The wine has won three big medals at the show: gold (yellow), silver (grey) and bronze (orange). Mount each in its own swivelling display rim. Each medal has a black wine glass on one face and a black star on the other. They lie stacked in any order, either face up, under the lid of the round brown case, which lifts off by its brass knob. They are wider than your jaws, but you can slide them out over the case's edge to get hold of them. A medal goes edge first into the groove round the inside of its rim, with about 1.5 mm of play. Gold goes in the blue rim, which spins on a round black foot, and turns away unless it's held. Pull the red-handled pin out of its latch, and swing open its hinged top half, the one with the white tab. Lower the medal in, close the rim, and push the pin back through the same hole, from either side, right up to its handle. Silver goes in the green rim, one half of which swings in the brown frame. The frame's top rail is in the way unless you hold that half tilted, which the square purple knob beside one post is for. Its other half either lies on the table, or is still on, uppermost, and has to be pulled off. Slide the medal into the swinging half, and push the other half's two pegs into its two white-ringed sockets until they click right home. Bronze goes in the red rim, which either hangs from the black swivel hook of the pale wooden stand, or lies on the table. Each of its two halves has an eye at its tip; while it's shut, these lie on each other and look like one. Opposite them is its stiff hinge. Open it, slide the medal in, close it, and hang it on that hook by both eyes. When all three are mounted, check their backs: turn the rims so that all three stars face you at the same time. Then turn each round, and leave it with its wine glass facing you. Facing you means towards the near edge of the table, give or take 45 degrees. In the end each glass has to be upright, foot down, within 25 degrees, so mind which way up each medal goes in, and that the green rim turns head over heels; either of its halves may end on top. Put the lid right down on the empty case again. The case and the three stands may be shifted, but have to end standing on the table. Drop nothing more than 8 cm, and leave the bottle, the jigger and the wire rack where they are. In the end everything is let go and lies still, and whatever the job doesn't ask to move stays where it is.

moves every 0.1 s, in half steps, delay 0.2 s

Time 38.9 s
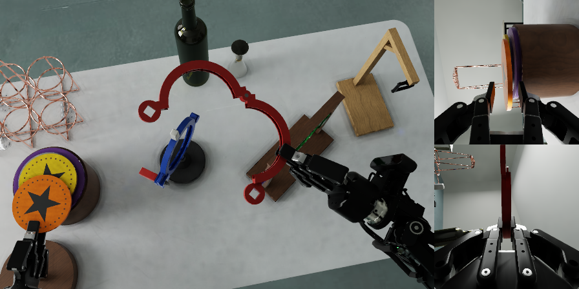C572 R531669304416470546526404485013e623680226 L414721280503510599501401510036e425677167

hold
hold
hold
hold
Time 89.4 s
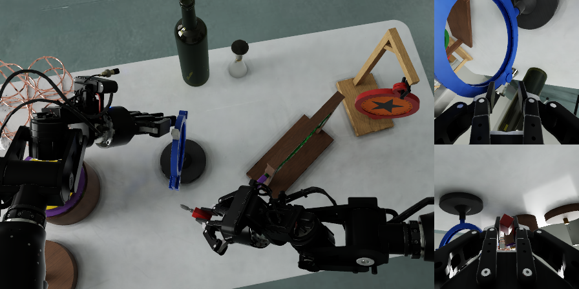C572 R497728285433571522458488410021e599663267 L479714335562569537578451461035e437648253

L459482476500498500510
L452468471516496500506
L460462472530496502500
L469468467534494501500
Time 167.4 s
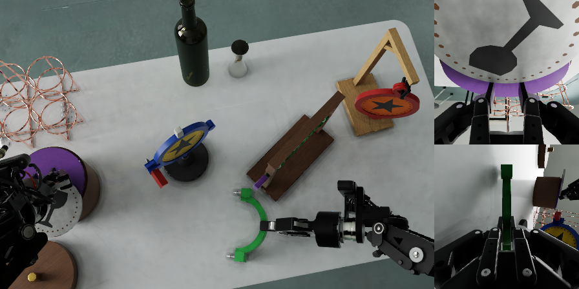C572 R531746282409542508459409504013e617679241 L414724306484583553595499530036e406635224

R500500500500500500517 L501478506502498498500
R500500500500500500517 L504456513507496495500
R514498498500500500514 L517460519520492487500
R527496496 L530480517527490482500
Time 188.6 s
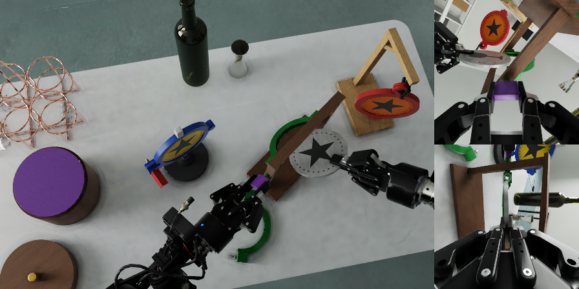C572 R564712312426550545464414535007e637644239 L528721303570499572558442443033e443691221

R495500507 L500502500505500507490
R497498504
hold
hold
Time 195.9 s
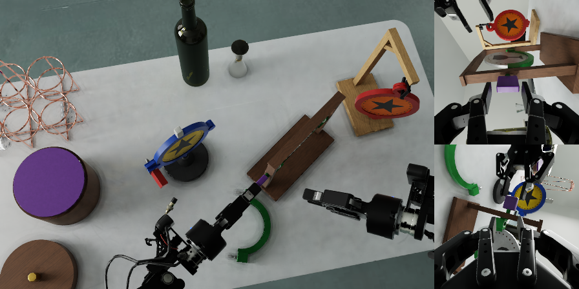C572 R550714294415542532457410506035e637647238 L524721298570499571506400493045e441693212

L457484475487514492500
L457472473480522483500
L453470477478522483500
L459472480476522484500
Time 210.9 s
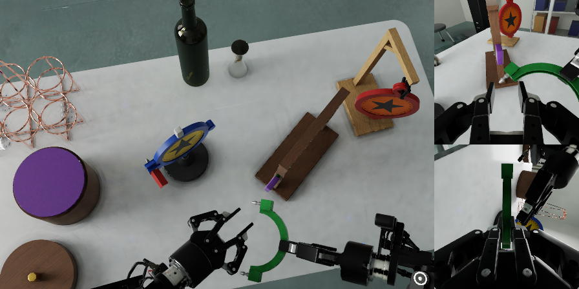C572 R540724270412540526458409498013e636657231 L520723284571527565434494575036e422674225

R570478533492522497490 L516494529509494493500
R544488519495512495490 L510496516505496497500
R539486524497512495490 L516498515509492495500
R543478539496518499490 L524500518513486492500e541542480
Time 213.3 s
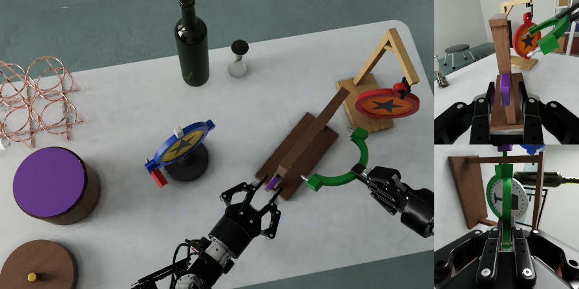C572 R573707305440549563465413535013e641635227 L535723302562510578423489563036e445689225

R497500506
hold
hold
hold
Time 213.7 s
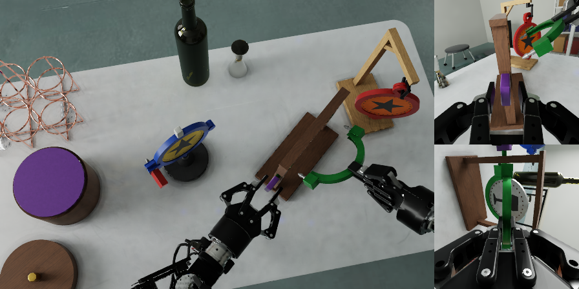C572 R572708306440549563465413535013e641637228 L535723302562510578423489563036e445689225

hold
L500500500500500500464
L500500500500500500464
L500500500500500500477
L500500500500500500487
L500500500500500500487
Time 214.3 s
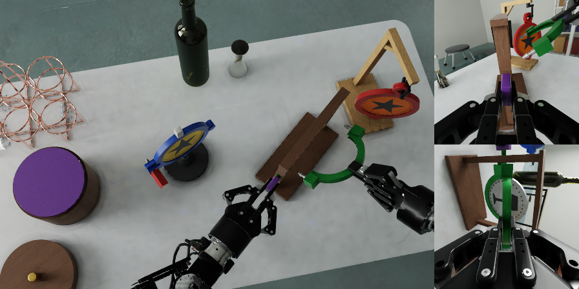C572 R572708307440549563465413534013e641637228 L534723302562510578423489563013e445689225

L500500500500500500487
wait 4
L498500500505502507490
L498500502512504514490
L495500503519506521490
L493500507523506524490
L491500509522508526490
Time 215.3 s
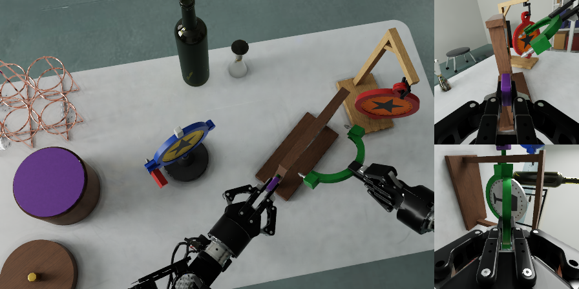C572 R572708307440549563465413534013e641637228 L534723302563509577425481563013e444688226

L489500508522508528490
L489500508526508528490e491496503
L491500507526508526490e496500497
R498502502498502500490 L493502503526506526490
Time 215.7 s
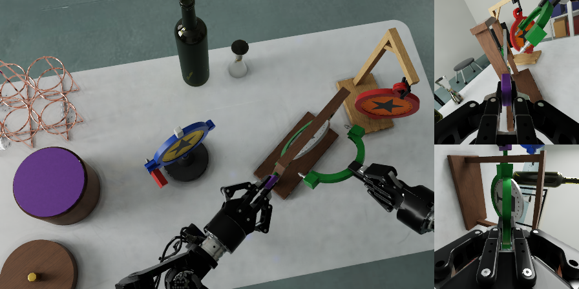C572 R572708307440549563465413534013e641637228 L533723304566508575435457562013e443686229

R495502503 L495502503528504526490
R491502507 L498500502528502526490
R491504509500502500490 L498502502526500528490
R491506509 L498502502524500526490e502510486
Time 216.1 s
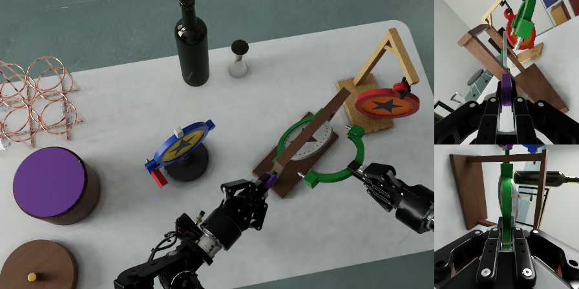C572 R572708307440550563465413535013e641638228 L532723304567506574448434553013e443686229

R489506508502504500490 L498502502523500522490e505516481
R491504507 L498502500514498512490
R490506502 L498502500511498510490
R491506503 L498502500510498512490
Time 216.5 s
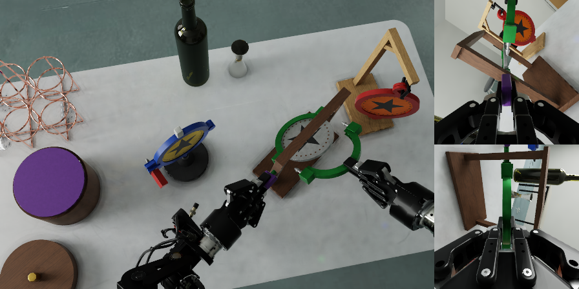C572 R570709309442550564465413535013e640640229 L532722305567505574460418541013e444687228

R496504501 L498502500507500509490e502508488
Le500508486
hold
hold
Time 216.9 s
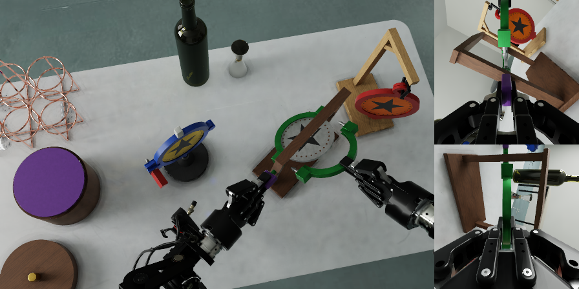C572 R569710309442549564465413535013e640642230 L531722305566504575466413535013e444687227

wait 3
R497502504
R495506509500498500490
R492506511500496500490
R492506511500494500490
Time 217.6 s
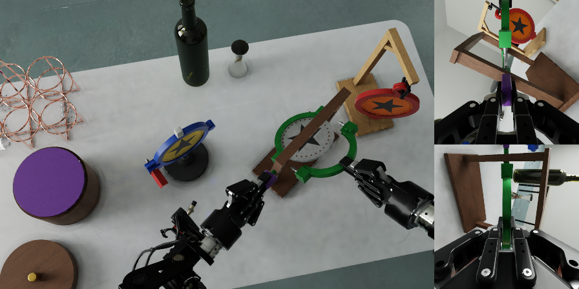C572 R569710310442550564465413535013e640642230 L531722305566504575466413536013e444688227

R492506511
R495506509502496498490
R491504507
R491506509
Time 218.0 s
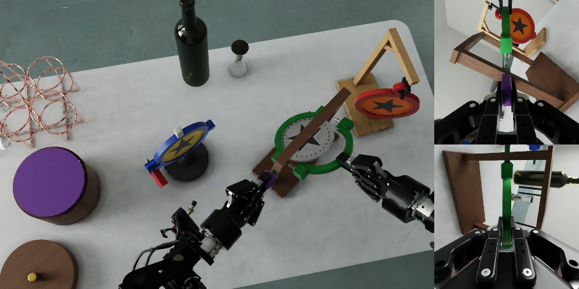C572 R567711312440550563464413534013e639645232 L531722305566504575466413536013e444688227

R491506507
R493502505
R493500505
R493502507
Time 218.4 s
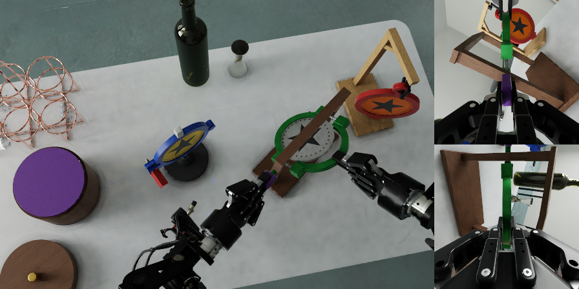C572 R566712313440549562463413533013e638647233 L531722305566504575466413536013e444688227

R493506509
R491506509
R493504505
R491504505
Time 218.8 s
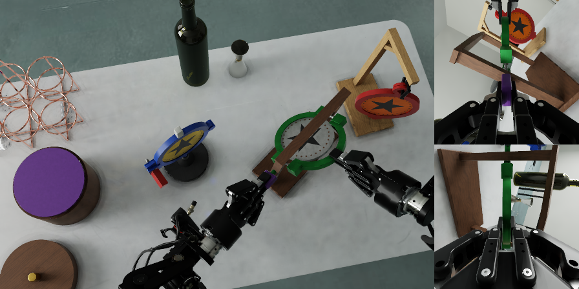C572 R565713315440550563463413533013e638648234 L531722305566504575466413536013e444688227

R493506507
R491506509
R493504505
R493504505
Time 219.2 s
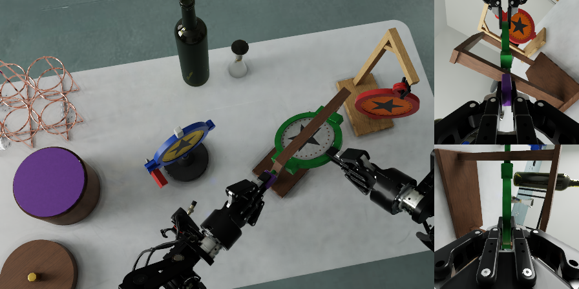C572 R563714316440549562463413533013e637650235 L531722305566504575466413536013e444688227

R491506509
R489506508
R493504505
hold
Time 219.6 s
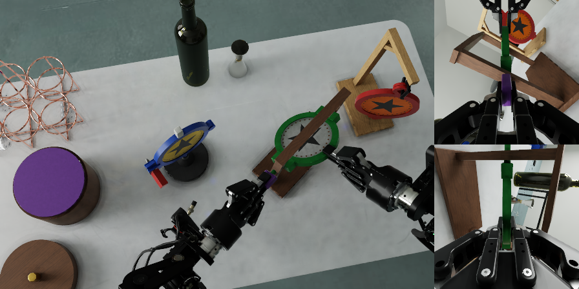C572 R562715317440549563463413533013e636652237 L531722305566504575466413536013e444688227

R500500500
L501502496
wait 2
R500500500500500500523
R500500500500500500523
R500500500500500500519
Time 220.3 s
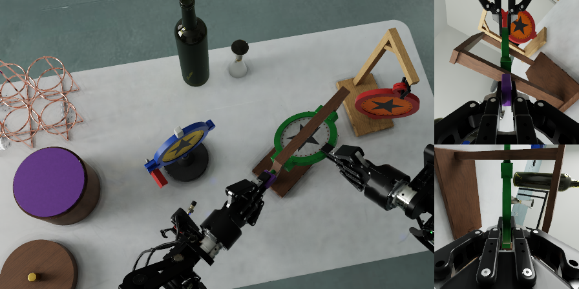C572 R561715318440549563463413533015e636652237 L531722305566504575465413535013e444688227

hold
hold
hold
hold
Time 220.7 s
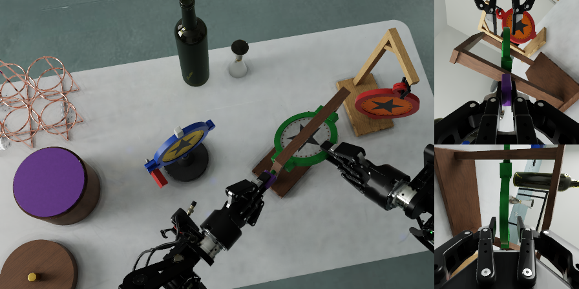C572 R561715318440549563463413533035e636652237 L531722305566504575465413535013e444688227

R517488482
R531474466
R560482481
R576496503 Le504510486
R563502511 Le505510482
R555506522 L500502498505498505490
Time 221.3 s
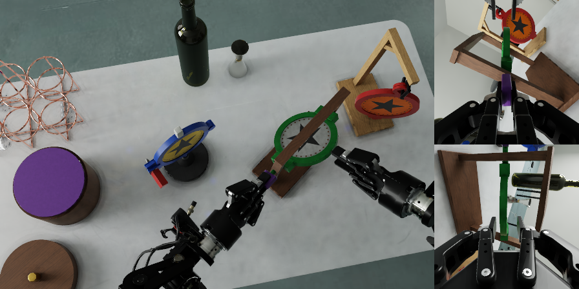C572 R568712314438548562464413532035e639647233 L531722305566504575466413535013e444688226

R558508533 L500502500514500512490
R568510545501504496500 L502502500518500517490
R540504530 L502502500510500512490
R538500528500504498500 L502502500510500512490
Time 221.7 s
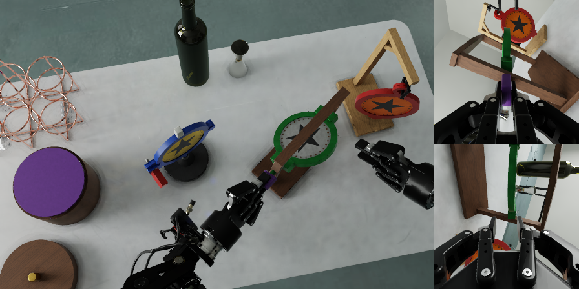C572 R580713319440550562463413533035e639645233 L531722305566503575471409529013e445689225

R552502532 L502502500516500517490e505508491
R567502540500506498500 L502500500518500517490e508508489
R543500527 L502502500509498509490
R541496524498506498500 L502502500509500509490
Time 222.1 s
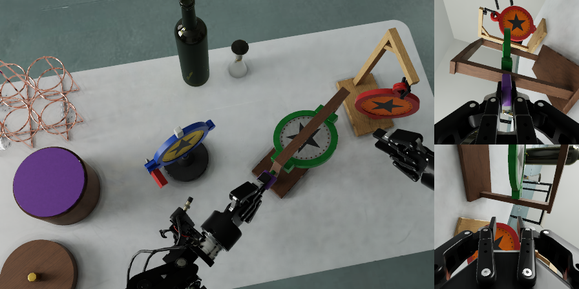C572 R590714325442551563462414535035e638646234 L531722305566502576481404519013e445689225

R554496528498506498500 L502502500514500514490
R569496537499508496500 L502502500517500519490
R543498525499506496500 L502502500510500512490
R541496524499506496500 L502502500510500512490e505506491
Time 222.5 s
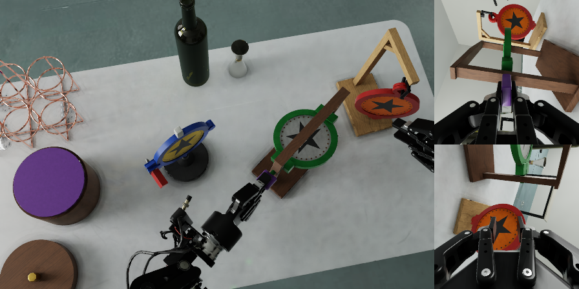C572 R601714331445553565462415537035e637647236 L531722305565501576489401510013e446690224

R552496530497508495500 L502502500516500517490e505506491
R567496536497510493500 L502502500516500517490
R541496526499506496500 L502502500509500509490
R533506533497506493500 L502502500510500512490
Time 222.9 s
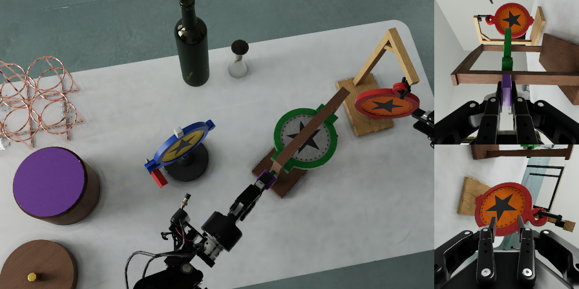C572 R611714336451556567461417541035e636648239 L531722305565499576500400500013e446690224

R536516546494508489500 L502502500515500518490
R538514556494510489500 L502500500517500519490
R515506535499504496500 L502502500508500511490
R494514529500502498500 L502502500510500512490
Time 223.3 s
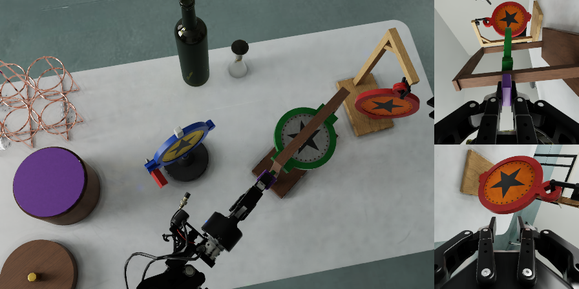C572 R621716343459562567458422546035e632651246 L531721305565499576510401490013e447690224

R486526528 L502502500514502514490e503504494
R479524529498500498500 L502502500512502514490e503504494
R482520526 L502502500508500511490
R487512516 L502502500505498507490
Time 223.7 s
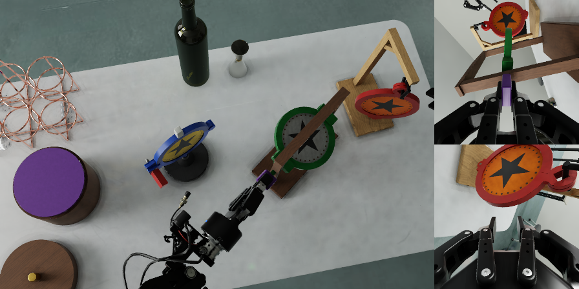C572 R621719349462563567457423548035e625654253 L531721305565498576519404481013e447690225

R490510513 L502502500505500507490
R490510511 L502502500509500509490
R490510513 L502502500508500511490
R488510512 L502502500507500509490
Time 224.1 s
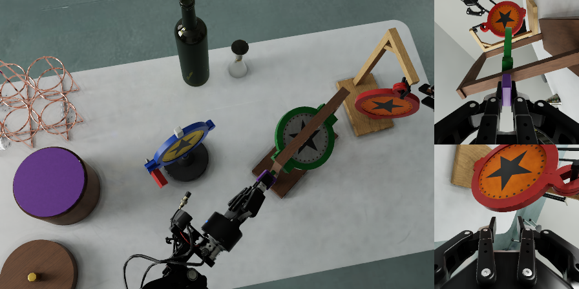C572 R620721353462563567457424548035e618657259 L531721305565497576524406476013e447690225

R488510512 L502502500507500509490
R489510506500502498500 L500502500509502509490
R493506505 L500502500505502507490
hold
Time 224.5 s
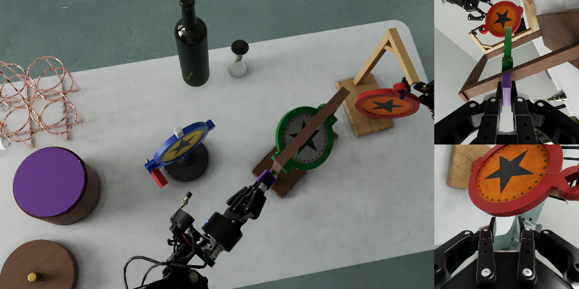C572 R618723355463563568457424548035e612659263 L531721305565497576530409470013e447690225

Le501504492
Le501504492
hold
hold
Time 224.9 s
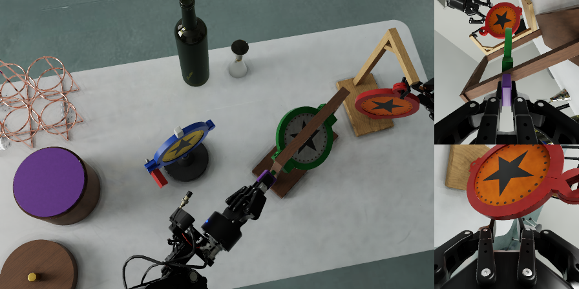C572 R617724355463563568457424548035e612659263 L531721305566497575532411468013e447690225

hold
hold
L500502502508498511490
L500502502519498523490
L502500502524500528490
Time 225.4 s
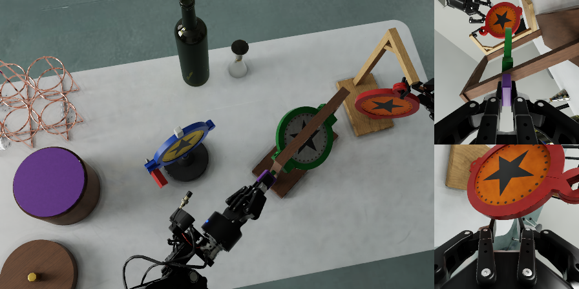C572 R617724355463564568457424548035e611659263 L531721305566497575533412468013e447690225

L502500502526500528490
L500502500526500528490e502502498
L500500500526500528490e503504494
L500502500524500528490
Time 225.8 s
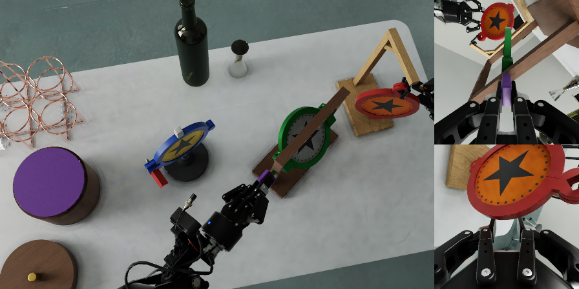C572 R617724355464564568457424548035e611659263 L532721305566496575550427453013e447688227

L500502500524500528490
L502500500526500528490
L502500500526500528490e503504494
L500502500526500528490e502508488
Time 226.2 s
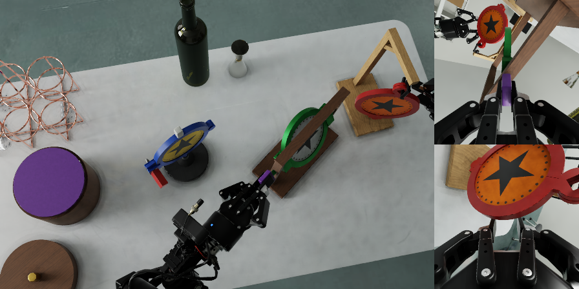C572 R617724355464564568457424548035e611659263 L532720305566496575563448442013e447688228

L500502500524500526490
L500502500524500528490
L500502500524500530490
L502502500513502518490e499506490
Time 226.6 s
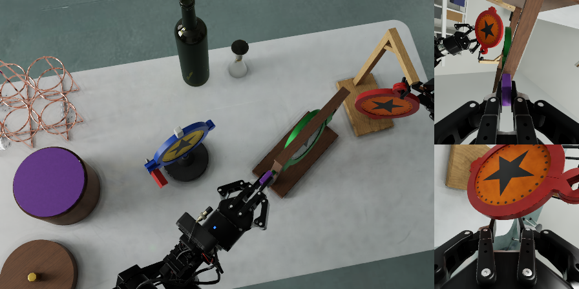C572 R617724355464564568457424548035e611659263 L532720304567495574571474434013e447688228

L500502500503502505490e500510484
hold
hold
hold
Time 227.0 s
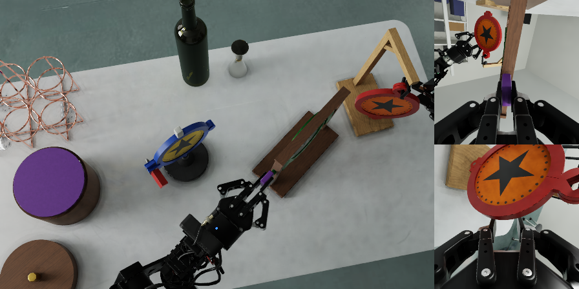C572 R617724355464564568457424548035e612659263 L532720304568495573572486432013e447688228

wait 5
R498500498
R497500495498498500500
R489500492 L500502500495500493490
R485500492500498502500 L500502500488500486490e506516475
R490498486 L500502500479500479490e505520466
R502500476 L498502498474498474490
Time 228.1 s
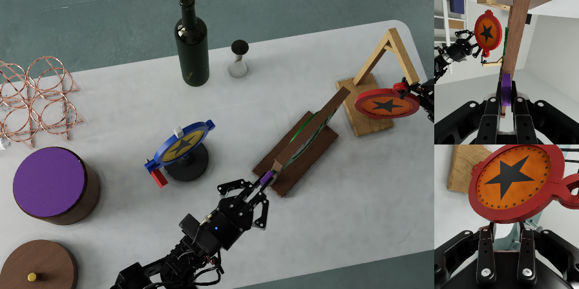C572 R615724355462564567456424548035e613659262 L532720304568495573571482432013e448689227

R509500469 L500502498472498472490
R508500475 L500502498474500472490
R502500476 L500502500474500472490
R499500478 L500502500474500472490
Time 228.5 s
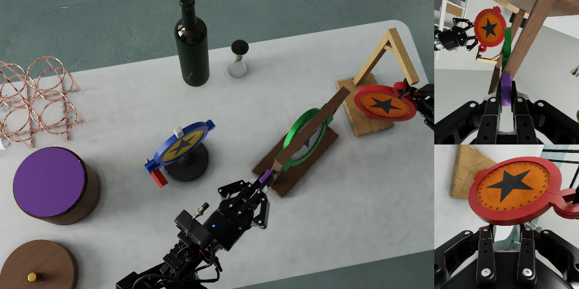C572 R614724351462564567456424548035e623657254 L532720305567496575566457439013e448692222

R497500477 L500502498472500472490
R497500479498502500500 L500504498472500470490
R496500483 L500504498474500470490
R496498485 L500504500474500472490
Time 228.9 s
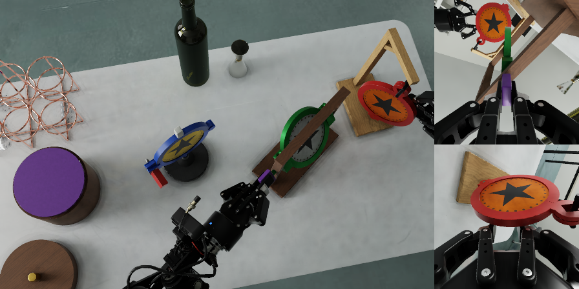C572 R612724347462564567457424548035e628656250 L532721305566496575554433450013e449693220

R496498485 L500504500472500472490
R498500488 L500504498472500472490
R496500487 L500504498472500472490
R496500487 L500504498474500472490e498500500
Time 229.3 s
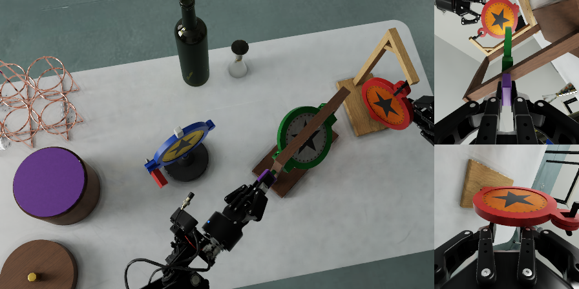C572 R611724345462564567457424549035e630654247 L531721305565496576537414465013e451694217

R496500487500502500500 L500504498474500472490e496498501
R498498488 L500504498474502474490
R496498485 L500504498474502474490
R496498485 L500504498474500472490
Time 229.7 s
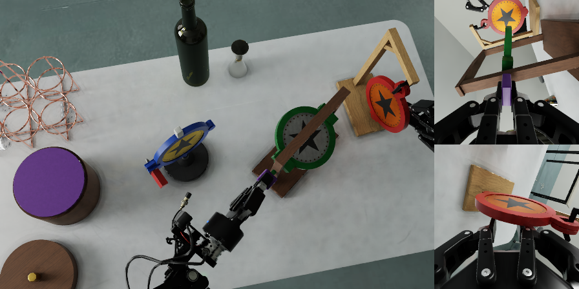C572 R609724343463564567457424549035e632654245 L531721305564497577517403483013e451694216

R496500485 L500504498472498472490
R494500485500502500500 L500504498472498472490
R494500485 L500504498472498472490
R494498485 L500502498472498472490e496500499
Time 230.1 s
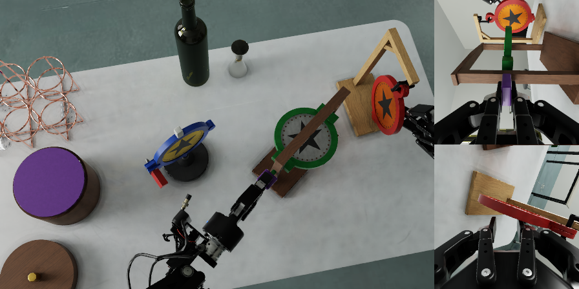C572 R607724340463564567457424549035e633652242 L531722305563499577496400502013e451695214

R496498487 L500502498472498474490e493498503
R496498487 L500502498475500476490
R492500487500502500500 L500502500474498474490
R492500487 L500502500472498472490
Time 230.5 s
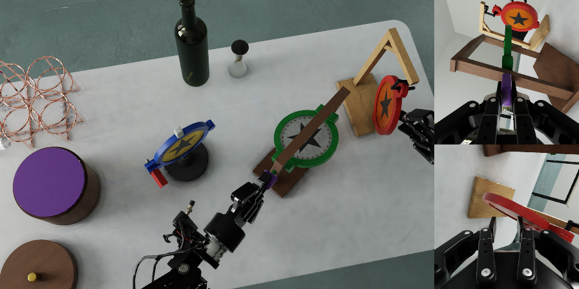C572 R606724337464564567457424549035e634651240 L531722305562502578475406522013e451695214

R490500486 L500502498474498472490e494498501
R492498487 L500502500474498474490e491496507
R488498488498502500500 L498502500475502476490
R483498489 L498502502474502474490
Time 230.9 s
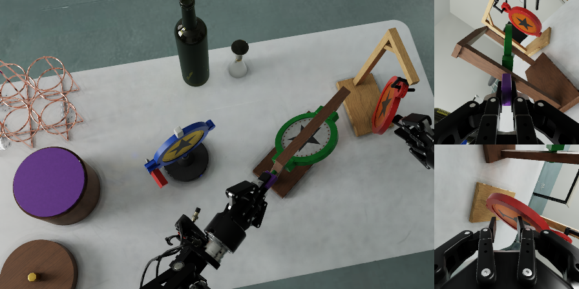C572 R603724335464564568458424549035e635651239 L532723305561505579455420540013e451696212

R479498493 L495502503474502472490
R481498493 L493502503474502472490e486494510
R479500495 L491502505474502474490e484492514
R476500496 L489502506475504476490
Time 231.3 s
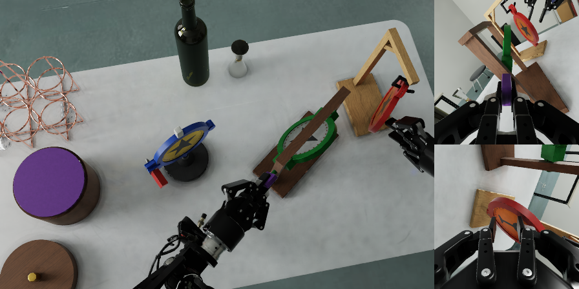C572 R600724333465565567458425550035e636650238 L532723305564507576441441555013e451696213

R474500500500502502500 L489502508474502474490
R471498504 L486502510475500476490
R479496505 L488502510486500488490e486492514
R483496506 L489502508488498488490e485490518
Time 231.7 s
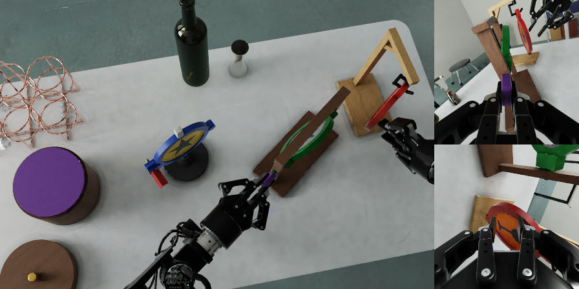C572 R596724333466565568458425551035e635651239 L532723305568509573433466567013e449695214

R485498504 L487502508486500486490
R481498503 L487502508484500485490
R488498502 L489502508491498493490
R487498504 L491502509495498495490
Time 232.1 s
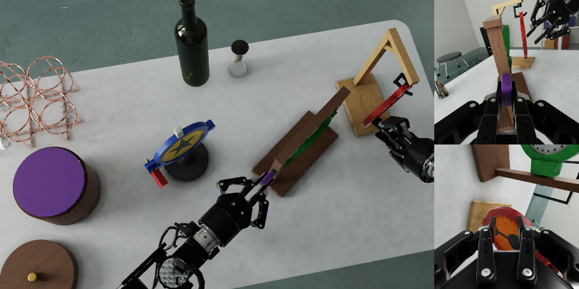C572 R593724334466565568459425551035e635652240 L532723305570509571431483570013e447693216

R487498504 L491502507491498493490e490492511
R483498506 L491502507489498490490e488492512
R488498502 L491502507
R494498501 L491502507
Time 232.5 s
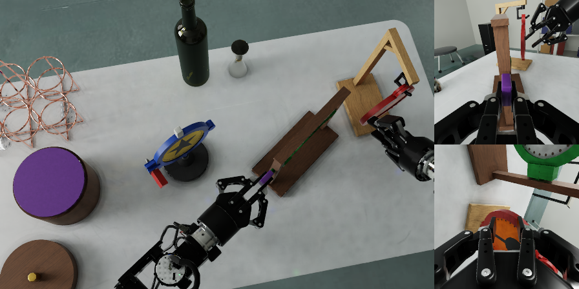C572 R590724334466565568459425551035e634652240 L532723305571509570430493572013e447693217

L491502507
L491502507
L491502507
L491502507
